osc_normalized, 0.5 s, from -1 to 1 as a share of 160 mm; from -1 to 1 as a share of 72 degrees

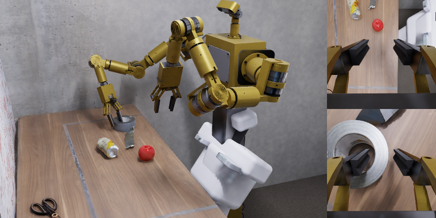R 506 -281 43, -20 37 -91, 88 48 0, 51. L 430 287 315, 1 -37 -93, -100 0 -1, 53. Camera 933 1681 856, -32 -88 -34, -94 34 0

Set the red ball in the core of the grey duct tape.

[0.067, -0.094, 0.280, 0.003, -0.003, -0.003, -1.00, 0.000, 0.000, 0.000, 0.000, 0.000, 0.000, -0.18]
